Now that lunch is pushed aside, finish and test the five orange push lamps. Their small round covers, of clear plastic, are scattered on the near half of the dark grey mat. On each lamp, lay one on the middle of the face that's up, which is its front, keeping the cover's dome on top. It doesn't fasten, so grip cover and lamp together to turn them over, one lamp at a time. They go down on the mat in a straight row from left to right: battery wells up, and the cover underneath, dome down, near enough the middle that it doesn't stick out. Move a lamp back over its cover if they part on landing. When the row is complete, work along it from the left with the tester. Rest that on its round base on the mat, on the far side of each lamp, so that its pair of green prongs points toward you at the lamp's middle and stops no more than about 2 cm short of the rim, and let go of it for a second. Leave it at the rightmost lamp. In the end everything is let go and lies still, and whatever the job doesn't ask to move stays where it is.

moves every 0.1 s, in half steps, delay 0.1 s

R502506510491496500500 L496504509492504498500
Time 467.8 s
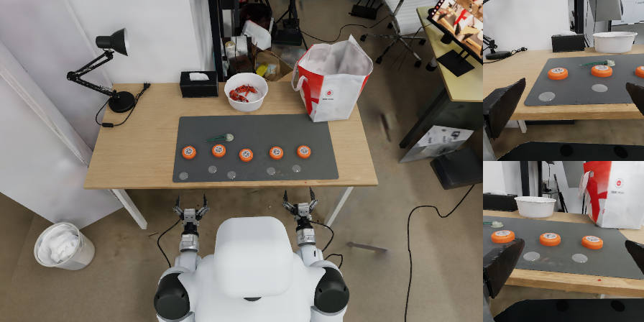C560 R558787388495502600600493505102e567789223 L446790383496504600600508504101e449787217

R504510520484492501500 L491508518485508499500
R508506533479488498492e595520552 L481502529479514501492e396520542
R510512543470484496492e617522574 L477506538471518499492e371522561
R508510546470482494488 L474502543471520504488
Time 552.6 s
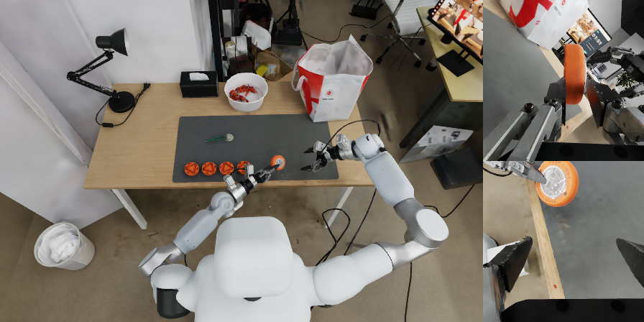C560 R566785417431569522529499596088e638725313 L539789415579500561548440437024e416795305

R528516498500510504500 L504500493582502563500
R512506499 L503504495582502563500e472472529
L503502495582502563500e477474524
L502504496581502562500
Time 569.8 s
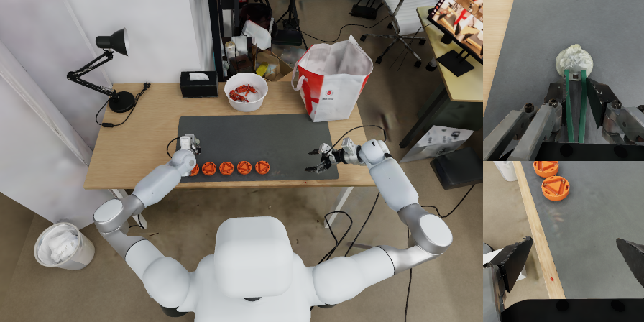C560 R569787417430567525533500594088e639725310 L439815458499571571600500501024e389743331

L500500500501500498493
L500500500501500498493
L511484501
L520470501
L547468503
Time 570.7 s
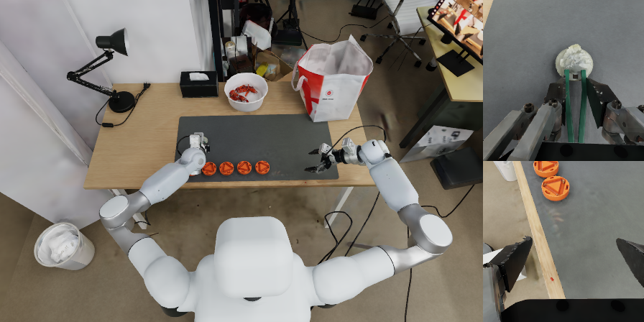C560 R569787417430567525533500594088e639725310 L451811458499571571600500501024e393744335

L539500502
L529500501e514494516
L517498502e510490512
L509502504
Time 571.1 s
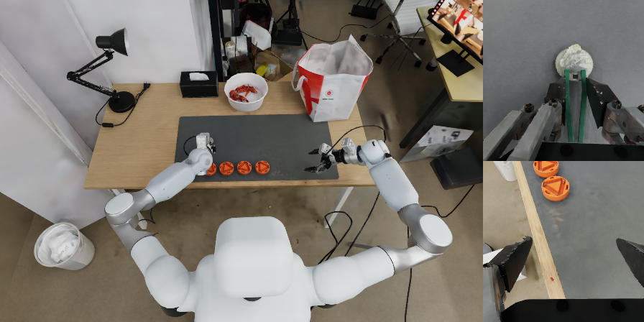C560 R569787417430567525533500594088e639725310 L457812457500571571600500501024e397744338

L507506504
L505510503
L504512502
L504510502
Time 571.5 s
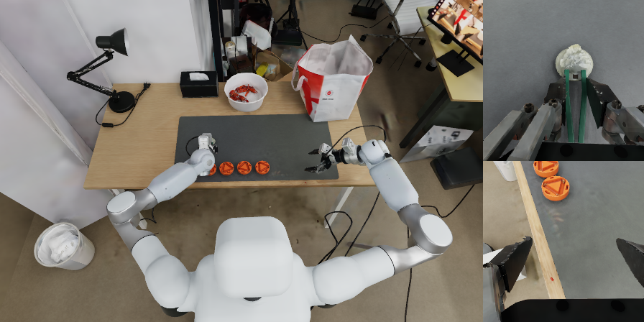C560 R569787417430567525533500594088e639725310 L460814457500570571600500501024e398744339

L501508503
L498508504
L496504503500498500527
L498502504500500500527
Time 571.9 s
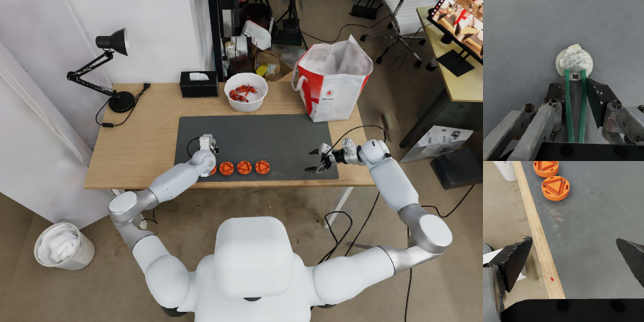C560 R569787417430567525533500594088e639725310 L460815457499570571600500501026e398745340

L496500503500500500520
L496500503500500500506
hold
hold
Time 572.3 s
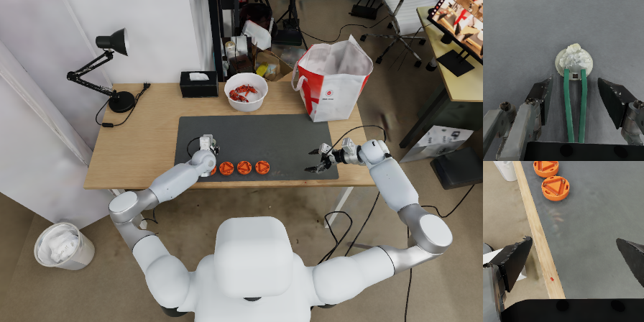C560 R569787417430567525533500594088e639725310 L460815458499571571600500501049e399745340

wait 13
L500498500500500500466
L500498500500500500466
L500500500500500500476
L501500498500500500493
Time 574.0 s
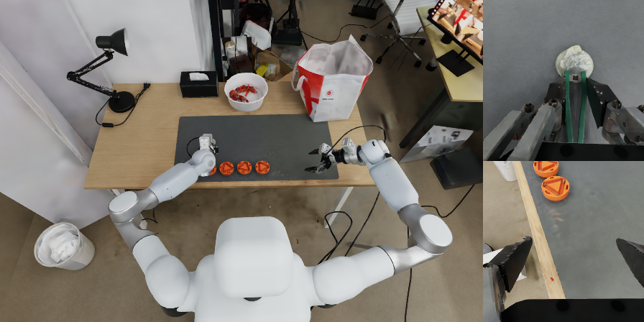C560 R569787417430567525533500594088e639725310 L460815458499570571600500501024e399745340

L501502498500500500493
L501500498500500500493
L512486499
L522470500
L553470502
L574480503
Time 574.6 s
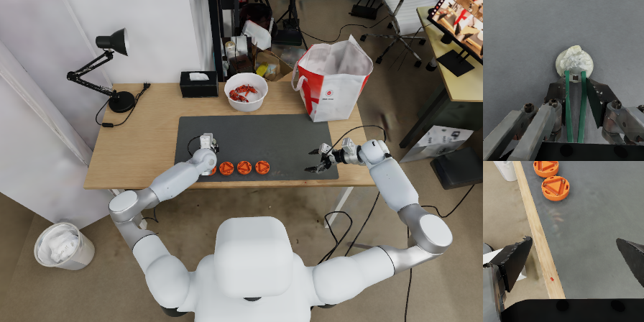C560 R569787417430567525533500594088e639725310 L462812458498571571600500502024e400744341

L567492500
L547496503
L538498505
L541500503
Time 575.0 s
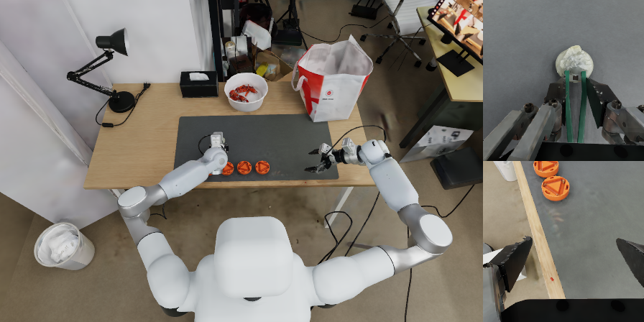C560 R569787417430567525533500594088e639725310 L473811458499571571600500501024e406745345

L533502501
L520502501
L513508502
L508510502
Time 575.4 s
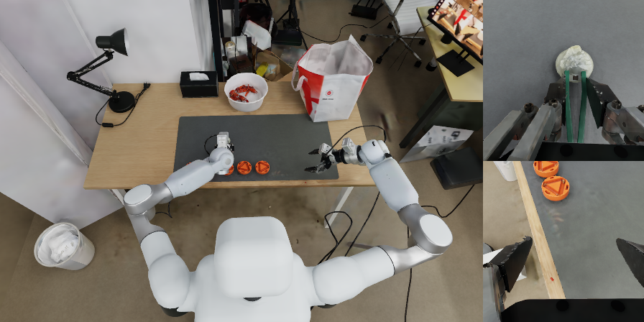C560 R569787417430567525533500594088e639725310 L479811458500570571600500501024e410746347

L511514501
L513514500
L512514499
L507510499
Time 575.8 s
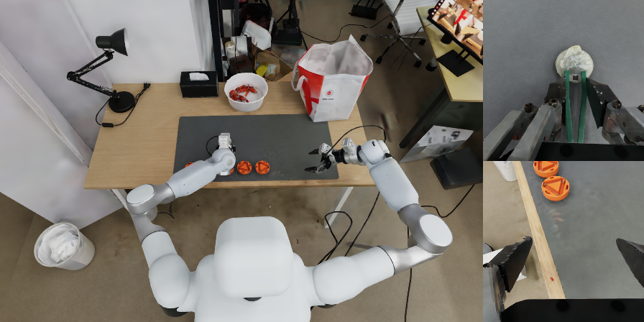C560 R569787417430567525533500594088e639725310 L480814458499570571600500501024e411747348

L504508500
L504506502500500500527
L504504500500500500527
L504502500500500500520
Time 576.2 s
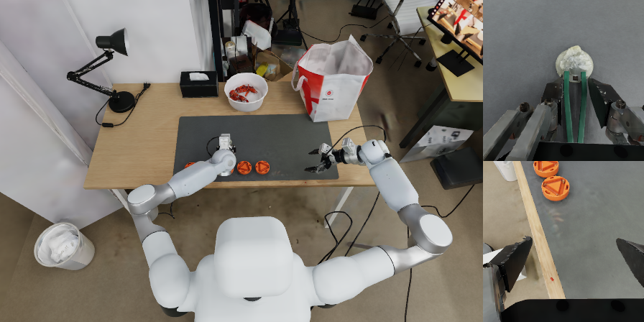C560 R569787417430567525533500594088e639725310 L480815458499571571600500501037e412748348

L504500500500500500506
hold
hold
hold
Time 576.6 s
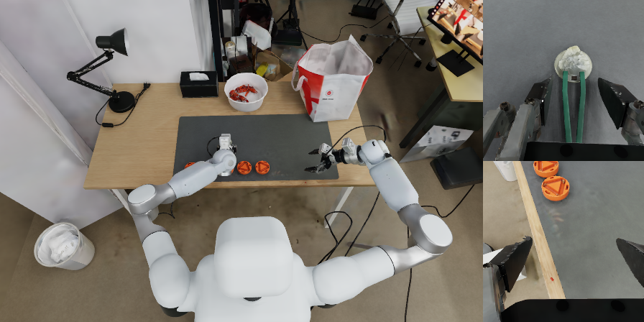C560 R569787417430567525533500594088e639725310 L481815458499571571600500501049e412748348

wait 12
L500500500500500500466
L500500500500500500466
L500500500500500500476
L500500500500500500493
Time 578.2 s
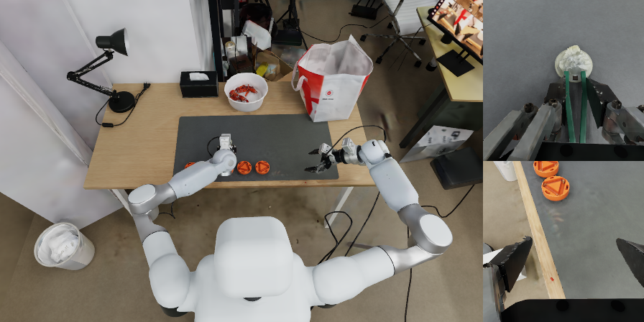C560 R569787417430567525533500594088e639725310 L481815458499571571600500501024e412748348

L500500500500500500493
L500500500500500500493
L511486501
L521470502
L549470504
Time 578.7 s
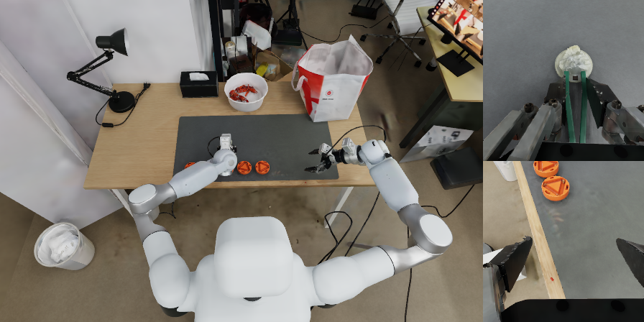C560 R569787417430567525533500594088e639725310 L482814458499571570600500502024e413748349

L566480506
L561494503
L542498505
L532500507
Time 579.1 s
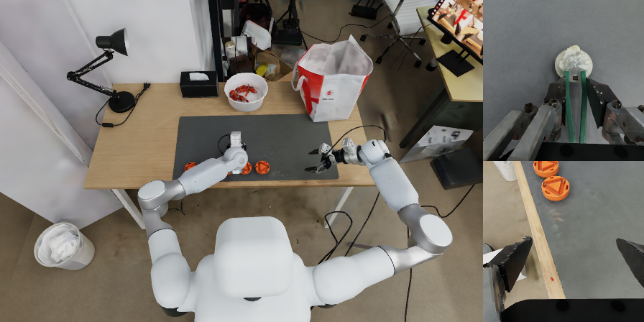C560 R569787417430567525533500594088e639725310 L494811459499571571600500501024e421748353

L536500504
L527500504e525514504
L516502504e515514501
L509510500
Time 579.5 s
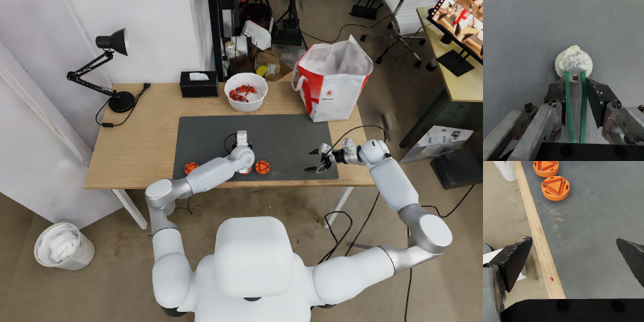C560 R569787417430567525533500594088e639725310 L500811459499570571600500501024e426749354

L506512501
L508512502
L509514500
L507514499
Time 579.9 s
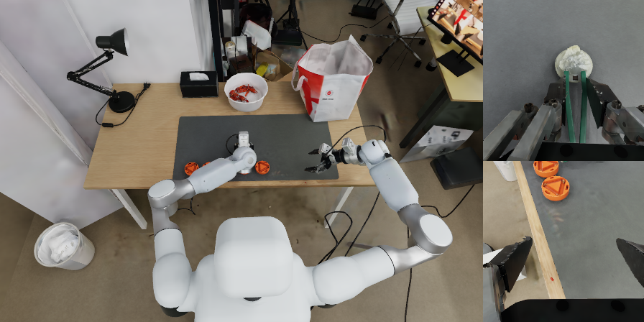C560 R569787417430567525533500594088e639725310 L501813459499571571600500502024e428751354

L504512500
L503508499
L500504500500500500527
L500502500500502500527
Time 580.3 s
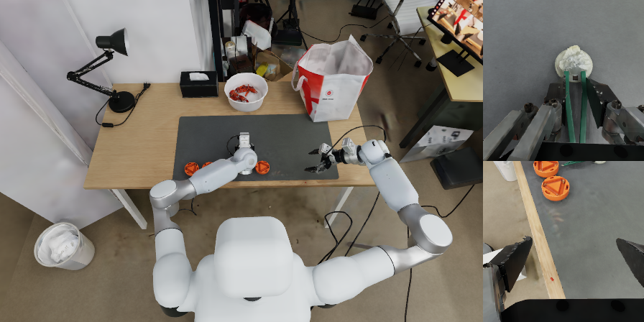C560 R569787417430567525533500594088e639725310 L502815459499571571600500502026e429751354

L502502501500502500520
L500502500500500500506
hold
hold
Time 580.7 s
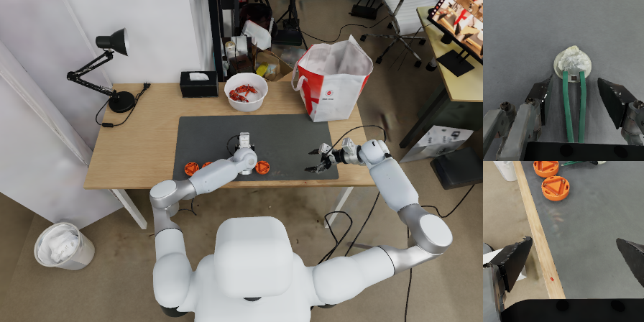C560 R569787417430567525533500594088e639725310 L502815459499571571600500501049e429752354

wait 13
L500500500500500500466
L500500500500500500466
L500500500500500500476
L500500500500500500492
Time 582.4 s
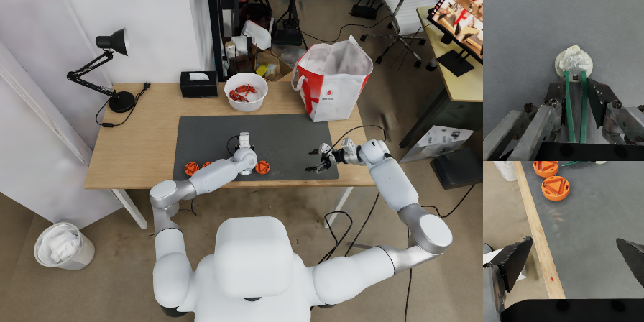C560 R569787417430567525533500594088e639725310 L502815459499571571600500501024e429751354

L500500500500500500493
L500500500500500500493
L512484499
L522468500
L553468502
L570480503
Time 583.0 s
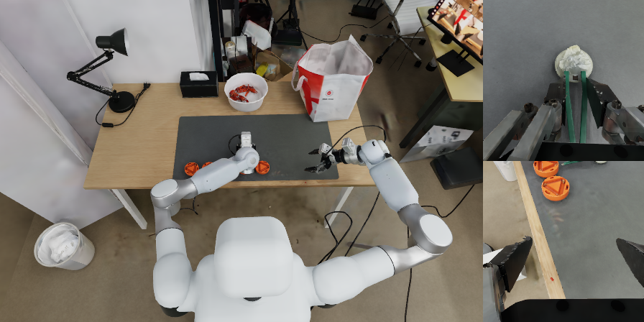C560 R569787417430567525533500594088e639725310 L506812459498571571600500502024e433751355

L563492500
L547496501
L537498503
L539500502
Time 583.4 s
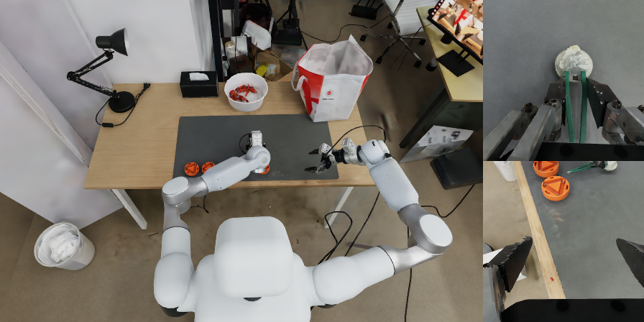C560 R569787417430567525533500594088e639725310 L516811459499571571600500501024e440751357

L530500502
L519500503
L513504502
L508508502
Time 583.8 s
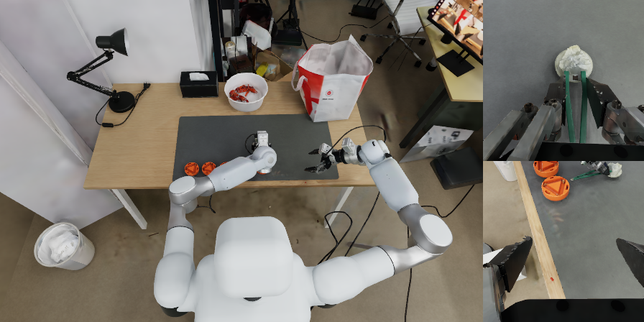C560 R569787417430567525533500594088e639725310 L522812459499571571600500502024e446751358

L512512499
L512512499
L512512499
L507510499
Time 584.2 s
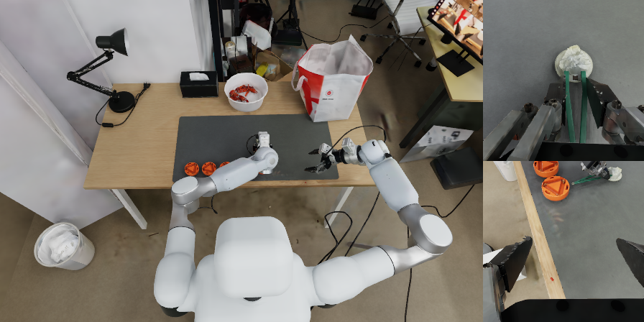C560 R569787417430567525533500594088e639725310 L523814459499571571600500502024e448752358

L504508500
L504504500500502500527
L504500500500502500527
L504500500500500500520
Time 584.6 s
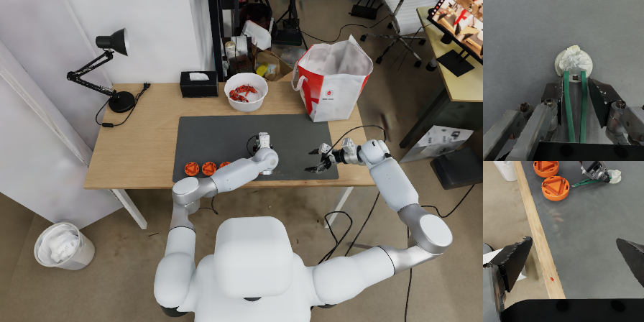C560 R569787417430567525533500594088e639725310 L524815459499571571600500502037e448752357

L504498500500500500506
L503498499
hold
hold
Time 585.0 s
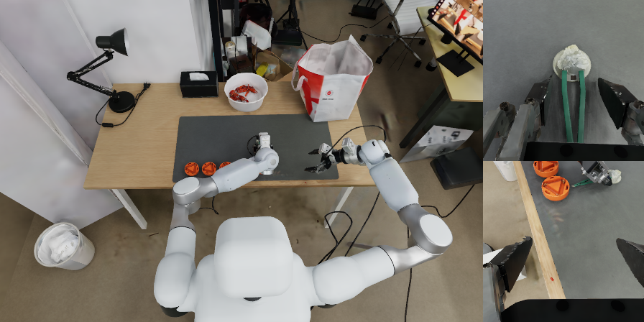C560 R569787417430567525533500594088e639725310 L524815459499571571600500501049e448752358

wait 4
L501478494
L499458488
L493430479
L481418466
L467430463501502498510
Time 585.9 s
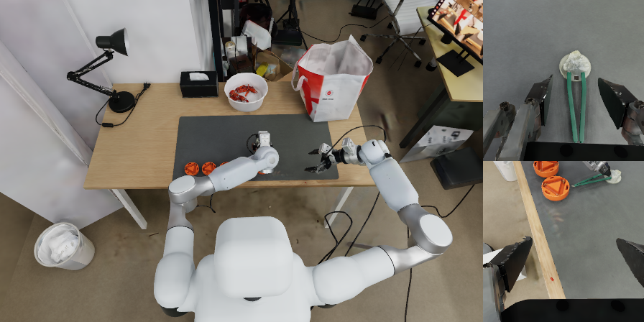C560 R569787417430567525533500594088e639725310 L521804455498571570600501503050e443749358

L461450463501504498510
L458470468501502498507
L463472471501502498509
L468474471500502500507
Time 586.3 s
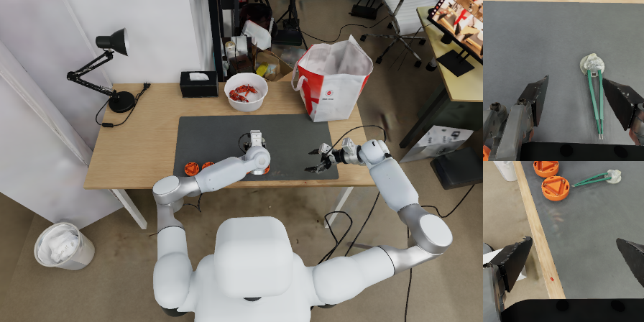C560 R569787417430567525533500594088e639725310 L513797449499571571600500502060e432747357

L468476475500500500505
L477480479e466474497
L484486488e473470500
L486486493502502501505
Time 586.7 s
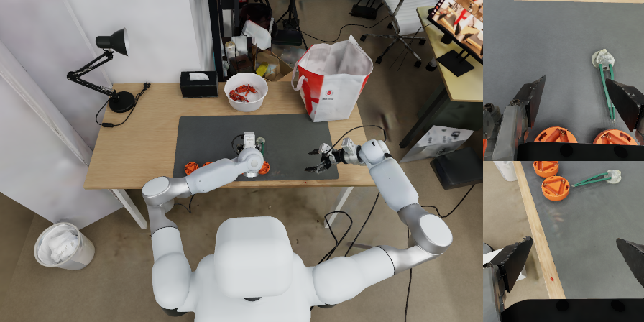C560 R569787417430567525533500594088e639725310 L506793444499571570600500502065e425744355

L489492490500502500505
L489494490
L491492491e485476499
L490492493e484472501
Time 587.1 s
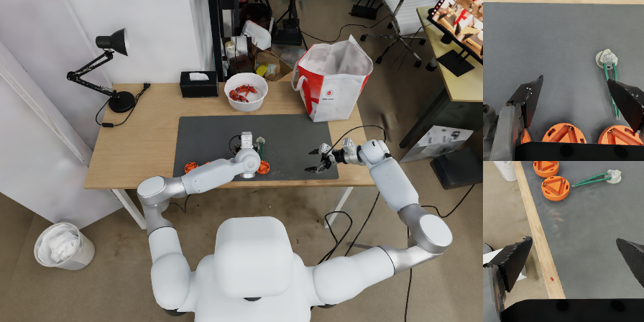C560 R569787417430567525533500594088e639725310 L504792443499571570600500501070e421742354

L489490495
L492496494
L496498496
Le497488501
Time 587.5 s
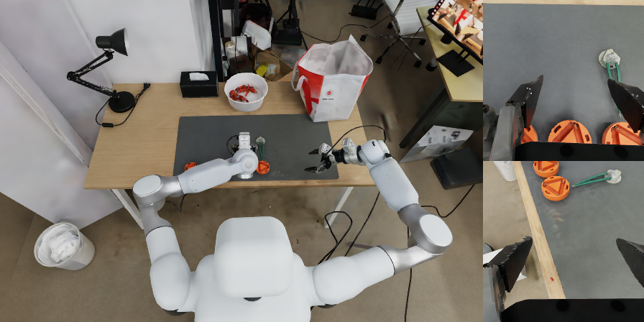C560 R569787417430567525533500594088e639725310 L502790441499571570600500501070e419738354

Le499488502
hold
hold
hold
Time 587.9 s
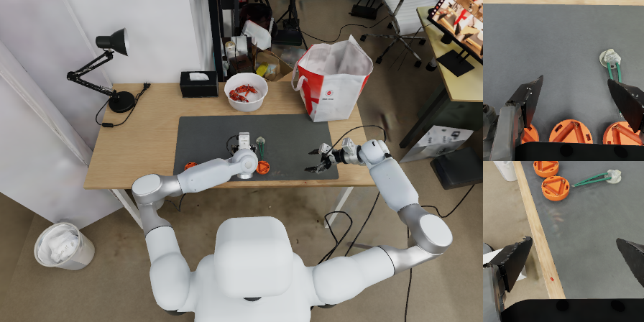C560 R569787417430567525533500594088e639725310 L502790441499571570600500501070e418737354

hold
hold
hold
hold
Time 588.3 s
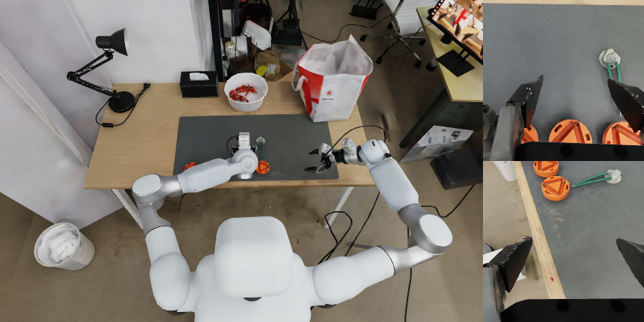C560 R569787417430567525533500594088e639725310 L502790441499571570600500501070e418737354

hold
hold
hold
hold
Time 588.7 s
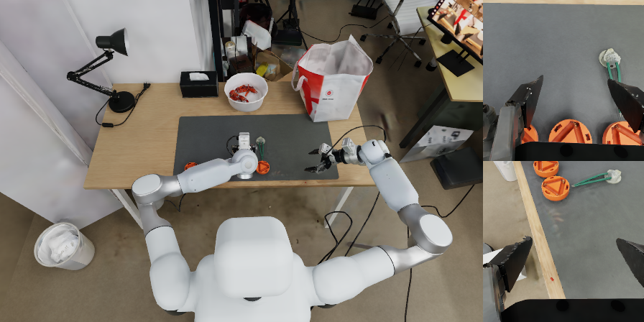C560 R569787417430567525533500594088e639725310 L502790441499571570600500501070e418737354

hold
hold
hold
hold
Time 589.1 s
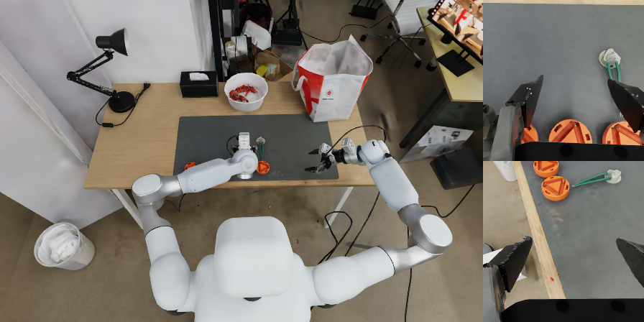C560 R569787417430567525533500594088e639725310 L502790441499571570600500501070e418737354

done
